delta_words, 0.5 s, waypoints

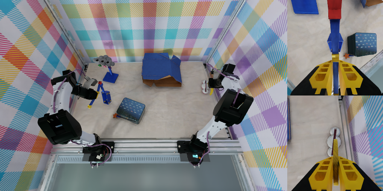R 494 742 526, 13 87 47, 99 -9 -12, 9. L -326 679 401, 41 88 25, 86 -28 -42, 11. Camera 850, -1 86 51, 100 2 0

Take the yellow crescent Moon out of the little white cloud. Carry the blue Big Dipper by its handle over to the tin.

R right 4 up 21 near 59 tipaway 4 ccw 16 tipright 12 close 9 L right 54 up 42 away 20 tipnear 5 ccw 8 tipright 16 close 11
